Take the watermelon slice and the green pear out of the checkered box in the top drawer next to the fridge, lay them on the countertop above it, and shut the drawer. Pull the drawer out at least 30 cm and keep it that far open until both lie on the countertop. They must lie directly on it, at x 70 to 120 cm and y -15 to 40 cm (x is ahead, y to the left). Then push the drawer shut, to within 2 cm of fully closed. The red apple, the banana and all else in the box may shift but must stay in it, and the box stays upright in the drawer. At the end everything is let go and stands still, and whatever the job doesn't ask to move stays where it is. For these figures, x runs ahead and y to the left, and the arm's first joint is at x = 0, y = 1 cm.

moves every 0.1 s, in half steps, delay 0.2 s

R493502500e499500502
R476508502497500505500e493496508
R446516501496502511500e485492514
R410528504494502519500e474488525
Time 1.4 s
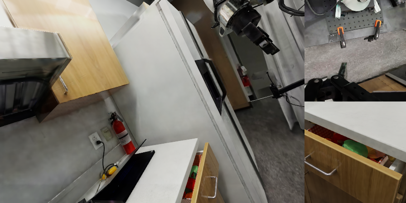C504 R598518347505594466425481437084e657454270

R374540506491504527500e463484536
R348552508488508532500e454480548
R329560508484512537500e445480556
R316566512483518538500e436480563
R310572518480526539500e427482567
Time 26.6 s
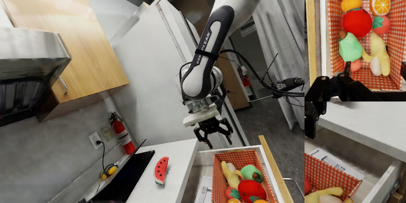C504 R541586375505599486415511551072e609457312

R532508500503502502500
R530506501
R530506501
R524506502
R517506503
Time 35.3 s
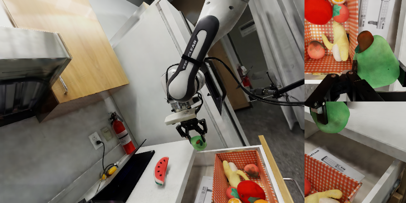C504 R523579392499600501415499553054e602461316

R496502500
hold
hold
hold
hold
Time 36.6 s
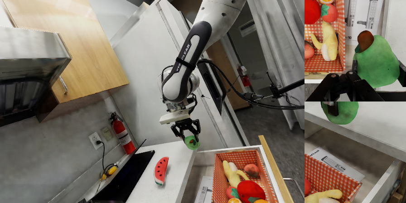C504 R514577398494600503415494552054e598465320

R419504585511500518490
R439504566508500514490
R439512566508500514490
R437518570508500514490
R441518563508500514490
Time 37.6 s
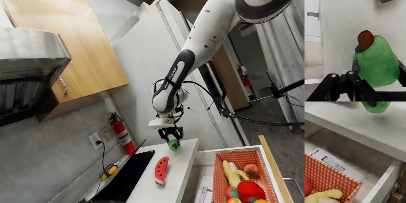C504 R494583417483598511416480551054e587480331

R487516518501502505530
R490502513501502505530
R493496512501502505523
R495496509501502505514
R496500507
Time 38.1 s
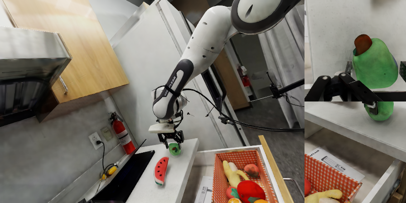C504 R493587419483598511416480551079e585484333

R498502508
R498502508
R498502508
R498502508
R498502508
R497502505
hold
R505474496
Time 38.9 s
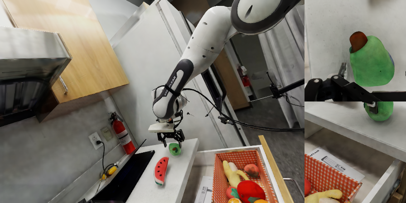C504 R492587420482598512417478551084e585484333

R511448488
R533426466500492500500
R555410444499482497500e548412444
R579430418497472494500e557402436
R595454402497468489500
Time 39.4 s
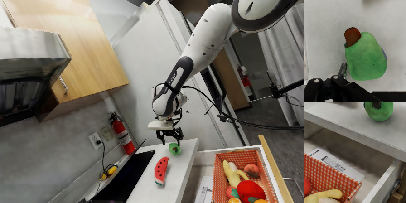C504 R492581421479597513416476549084e587481332

R602478395498464487500
R603494393498464487500
R600500394499464490500
R596502396500464493500
R577498417500472496500
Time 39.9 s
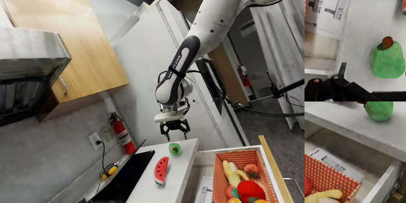C504 R505576407483598507406482530084e595469324

R578498420500472496500
R581498419500470496500
R586502413500466496500
R571500428502474497500
R574502427502474497460
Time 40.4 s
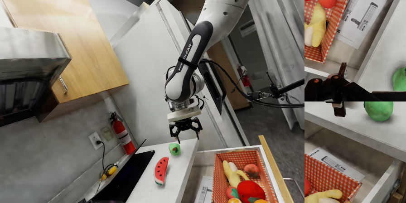C504 R515578396485599504402485513084e601463318

R576504424502472497460
R583508419503466495460
R571504432502474497460
R574502432502474497460
R576504431502470497460
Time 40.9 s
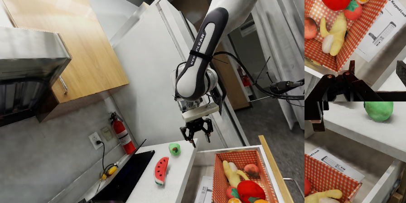C504 R525581385488599501401488495056e607458312

R583506423502466497460
R569504436504474498468
R571504432504474498478
R575504430504472498488
R580506424502466497500
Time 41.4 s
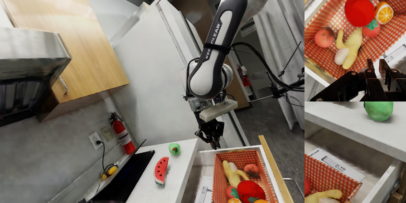C504 R536583375491600499403491477007e613454306

R568502438504474498500
R569502436504474498500
R573504433504472498500
R579508426504466498500
R567504439504474498500
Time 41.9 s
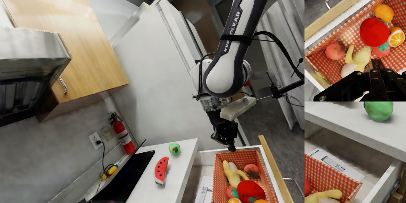C504 R547586364495600497409494459000e619451299

R567504435504472498500
R569504431504470498500
R575508425505466496500
R562506436505472499500
R564512437506470497500
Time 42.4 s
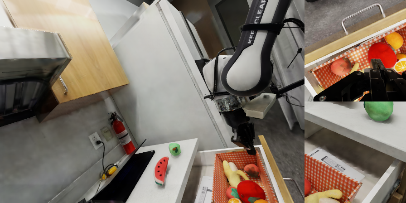C504 R558590353498600495418496444000e624450293

R565520438506466497500
R566528437506462497500
R563544442506464497500
R559558446506468497500
R550556457506472497500
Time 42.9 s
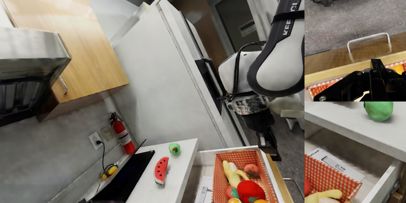C504 R568595343501600495429497429000e628449288

R537570468504478498500
R526582478504482498500
R518586485503484499500
R511596488501486498500
R507602492501486498500
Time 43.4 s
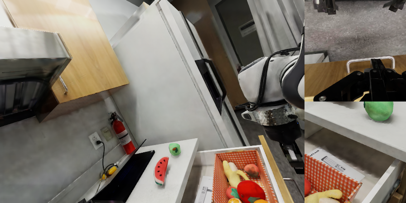C504 R574605338502600497437499422000e625450291

R505598496499486497500
R495590504501490498500
R481582512500494500500
R461556524503496502500
R445536531502498504500
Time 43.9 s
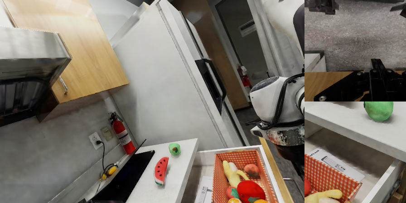C504 R575622337502600498444500417000e610455307

R429518540506500506500
R413506552508500509500
R395498562511500513500
R386496566511500513500
R382496569510502515500
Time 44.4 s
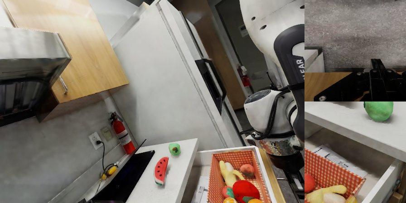C504 R567627343500600499445499416000e602461315

R382496569510502515500
R401496556509502512500
R404496556509502512500e468524512
R404496556509502512500
R398496557509502512500
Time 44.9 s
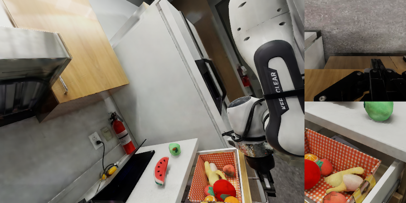C504 R552627353494600504446500416000e597465319

R411496551509500512500
R406496552509500512500
R402496555509500512500
R396496560511500513500
R408496551509500512500
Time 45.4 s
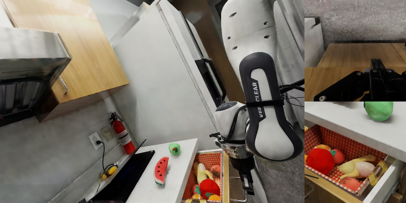C504 R541627360489599507445500417000e593468321

R405494554509500512500
R401494556509500512500
R395494559508500514500
R406494552509500512500
R402494555509500512500
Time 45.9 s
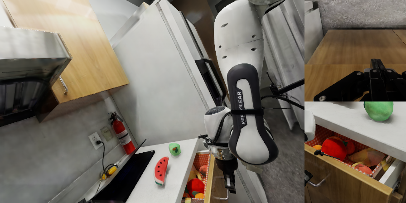C504 R528627369484598510445500416000e589473324

R401494556509500512500
R406494552507500511500
R409494550507502511500
R416494546507502508500
R420494544505502507500
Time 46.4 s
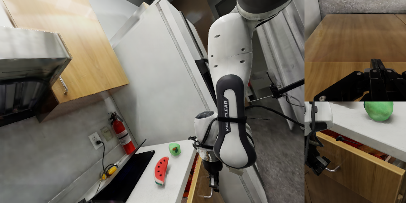C504 R515627377478597514445500416000e585479327

R423494541504502505500
R439494530
R454494520
R490494497
R520492477
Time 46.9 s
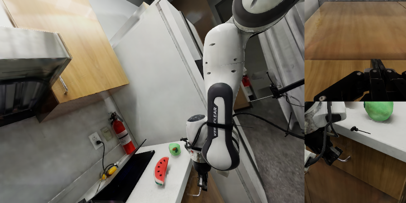C504 R504627384475595516445500416000e582483329

R542476462
R564462449
R577450442
R566448450
R569416452500502500540
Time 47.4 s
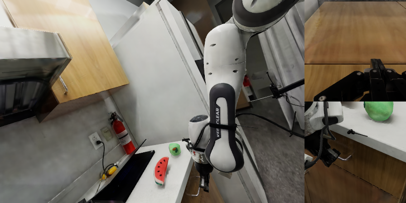C504 R508627381474595517445500416000e584481328

R572386451500502500540
R561400459500502500540
R549422463500500500540
R538454469498500499540
R529478473498500496540e519474471
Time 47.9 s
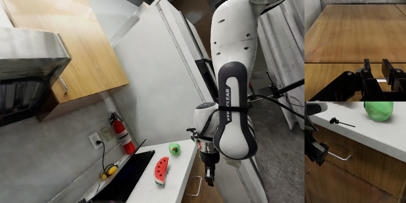C504 R516614376473595518445500417030e590472323

R522490478498500496540e509482480
R517492482498498496535
R513490482499498497525
R512490484499498497516
R512490484499498497507
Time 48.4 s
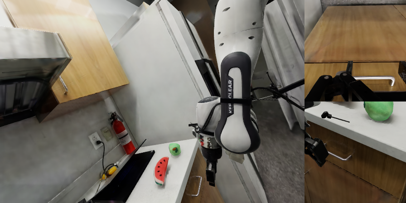C504 R518613375473595518444500417072e593468321

R512490484
R512490484
R512490484
R512490484
R509490489
R506490494
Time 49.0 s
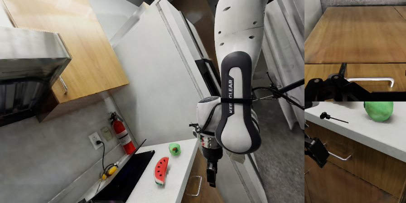C504 R518613374474595517444500417084e593468320

R505494499
R504496500
R504498500
hold
hold
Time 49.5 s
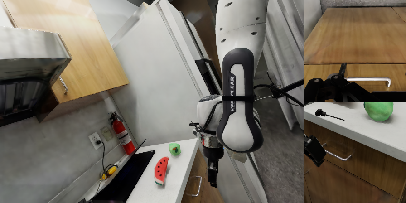C504 R519612373474595517445500417084e594467319

hold
hold
hold
hold
hold
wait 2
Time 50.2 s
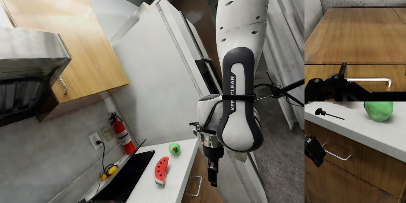C504 R519611373474595517445500417084e594467319

hold
hold
hold
hold
hold
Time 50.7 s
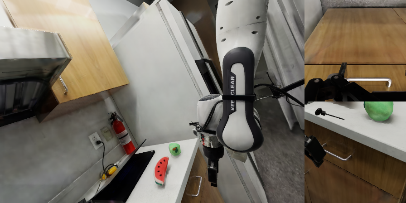C504 R519611373474595517445500417084e594467319

hold
hold
hold
hold
hold
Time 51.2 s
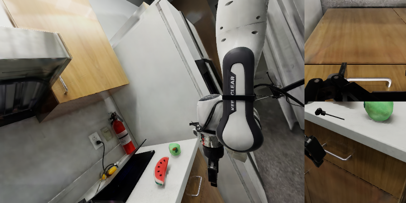C504 R519611373474595517445500417084e594467319

done
